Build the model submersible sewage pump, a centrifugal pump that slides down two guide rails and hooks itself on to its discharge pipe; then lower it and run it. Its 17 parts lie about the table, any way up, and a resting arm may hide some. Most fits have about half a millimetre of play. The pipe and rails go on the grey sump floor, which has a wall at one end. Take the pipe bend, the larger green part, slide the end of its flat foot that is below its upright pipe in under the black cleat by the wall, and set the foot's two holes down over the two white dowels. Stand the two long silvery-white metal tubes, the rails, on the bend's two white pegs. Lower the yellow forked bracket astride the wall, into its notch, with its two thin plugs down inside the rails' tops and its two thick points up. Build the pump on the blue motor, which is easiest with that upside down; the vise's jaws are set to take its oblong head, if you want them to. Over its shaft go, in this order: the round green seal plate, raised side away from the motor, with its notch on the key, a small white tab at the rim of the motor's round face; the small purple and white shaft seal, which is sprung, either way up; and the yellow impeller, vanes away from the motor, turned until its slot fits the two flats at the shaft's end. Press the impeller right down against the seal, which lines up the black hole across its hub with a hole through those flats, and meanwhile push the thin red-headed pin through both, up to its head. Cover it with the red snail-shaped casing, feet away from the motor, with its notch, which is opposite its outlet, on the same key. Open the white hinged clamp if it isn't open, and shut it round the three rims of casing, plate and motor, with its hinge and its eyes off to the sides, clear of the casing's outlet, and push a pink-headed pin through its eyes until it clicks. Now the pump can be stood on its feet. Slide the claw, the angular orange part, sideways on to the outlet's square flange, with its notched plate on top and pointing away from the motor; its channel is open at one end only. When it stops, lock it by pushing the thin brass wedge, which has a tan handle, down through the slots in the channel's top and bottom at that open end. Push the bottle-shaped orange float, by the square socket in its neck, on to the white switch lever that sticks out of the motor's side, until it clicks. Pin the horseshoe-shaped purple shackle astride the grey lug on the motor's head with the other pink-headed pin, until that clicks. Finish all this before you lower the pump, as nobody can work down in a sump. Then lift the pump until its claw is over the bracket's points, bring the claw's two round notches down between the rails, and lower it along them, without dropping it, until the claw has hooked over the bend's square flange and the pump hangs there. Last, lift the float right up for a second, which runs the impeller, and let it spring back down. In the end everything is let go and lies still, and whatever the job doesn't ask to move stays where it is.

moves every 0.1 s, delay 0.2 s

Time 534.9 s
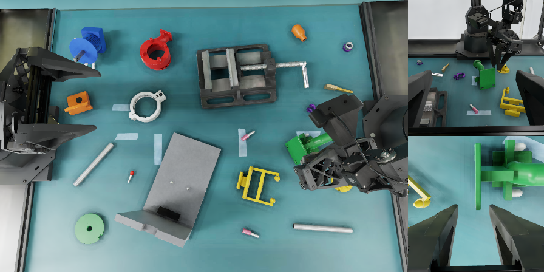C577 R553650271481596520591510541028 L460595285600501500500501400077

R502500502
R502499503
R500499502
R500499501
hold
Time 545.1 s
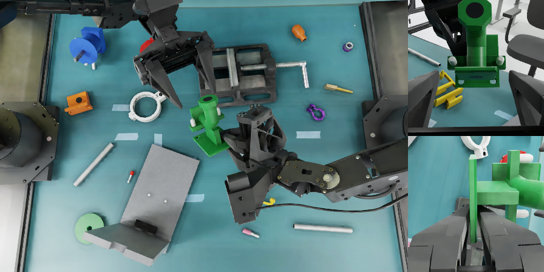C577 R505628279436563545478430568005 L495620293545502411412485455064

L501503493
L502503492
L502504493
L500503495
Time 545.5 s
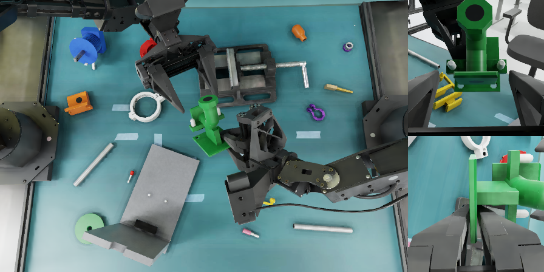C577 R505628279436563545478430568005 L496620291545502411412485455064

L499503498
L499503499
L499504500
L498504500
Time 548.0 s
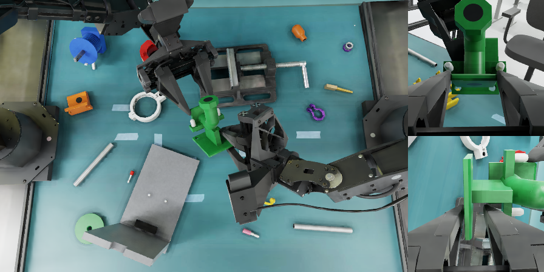C577 R506626279436563544479430568017 L496621289545503411412482455042

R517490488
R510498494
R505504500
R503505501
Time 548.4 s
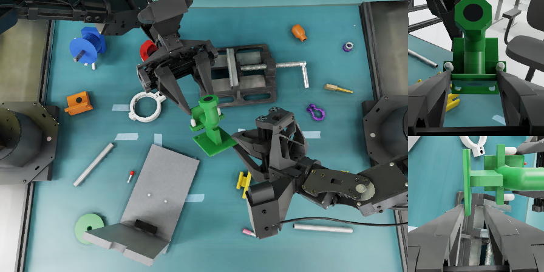C577 R511620275435562544480430569017 L496620289545502411412483455042

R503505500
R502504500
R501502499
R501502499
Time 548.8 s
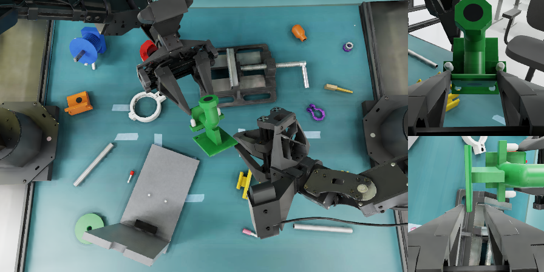C577 R512621275436563544479430569017 L496620289545502411412483455042

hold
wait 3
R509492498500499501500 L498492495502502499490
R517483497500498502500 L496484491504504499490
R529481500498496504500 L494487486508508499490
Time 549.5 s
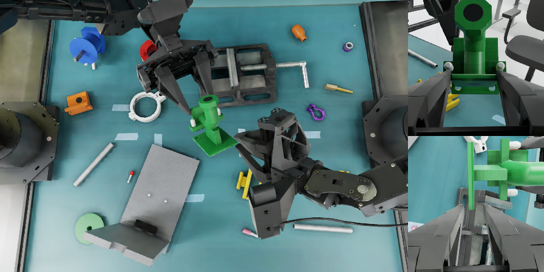C577 R512621275436563544479430568017 L496620289545502411412483455042

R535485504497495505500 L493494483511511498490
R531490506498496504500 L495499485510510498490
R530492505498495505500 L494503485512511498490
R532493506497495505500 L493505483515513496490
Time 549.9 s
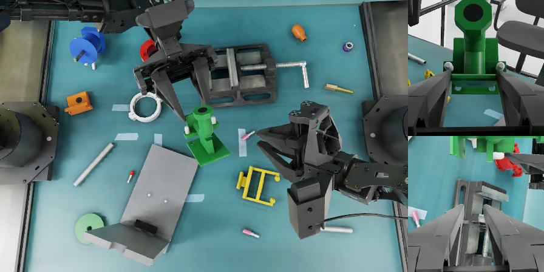C577 R522616275432561540478431569017 L494620285536510407408486462042

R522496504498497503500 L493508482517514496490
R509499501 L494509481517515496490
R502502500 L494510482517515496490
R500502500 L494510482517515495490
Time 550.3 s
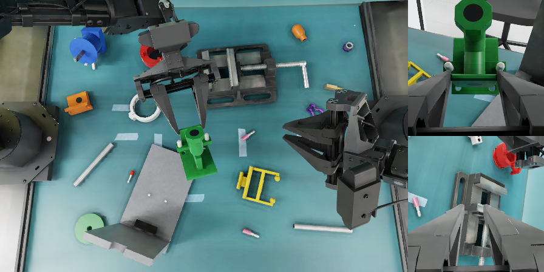C577 R531613277427558535479431570017 L491624279522525406403493476042

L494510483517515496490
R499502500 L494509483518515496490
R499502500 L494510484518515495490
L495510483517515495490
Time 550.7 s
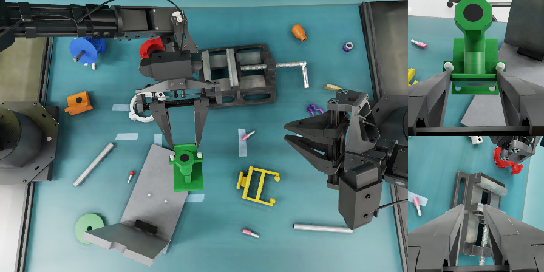C577 R532613277427558535478431570017 L487630273504542409400498494042

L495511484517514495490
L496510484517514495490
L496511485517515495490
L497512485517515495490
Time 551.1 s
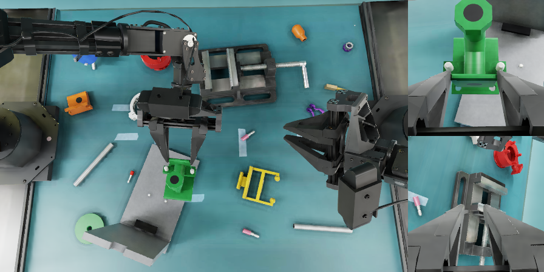C577 R532613277427559535478431569017 L484635267489559420401500513042

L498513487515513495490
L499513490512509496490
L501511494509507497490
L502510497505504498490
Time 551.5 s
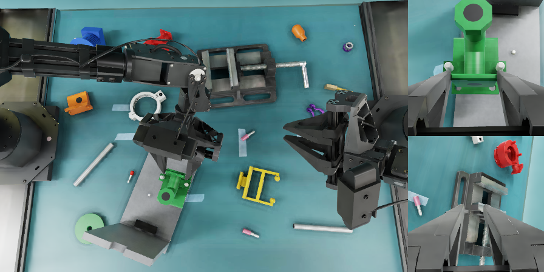C577 R532614277427559535478431569017 L482640262479572434404500529042

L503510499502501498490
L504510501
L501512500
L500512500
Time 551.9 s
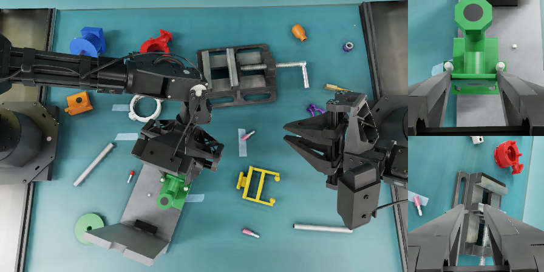C577 R532614277427559535478431569017 L482644260478577440406501535042

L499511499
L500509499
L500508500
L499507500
